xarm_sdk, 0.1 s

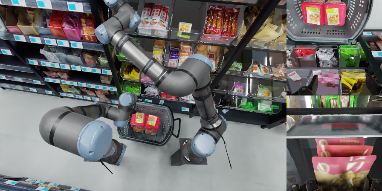R 734 135 1135, 66 -8 -75, 13 99 1, 73. L 344 84 754, 47 -7 -88, 14 99 -1, 87. Camera -171 -4 1775, 47 2 -88, 3 -100 -1
right.set_servo_cartesian([734.2, 135.5, 1135.3, 179.5, 41.6, 171.9])
right.set_gripper_position(704)
left.set_servo_cartesian([343.9, 84.2, 754.3, -179.6, 28.4, 172.4])
left.set_gripper_position(848)

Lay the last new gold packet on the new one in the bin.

right.set_servo_cartesian([735.6, 135.2, 1130.4, 180.0, 41.4, 172.3])
right.set_gripper_position(791)
left.set_servo_cartesian([344.0, 84.2, 754.4, -179.6, 28.4, 172.4])
left.set_gripper_position(846)
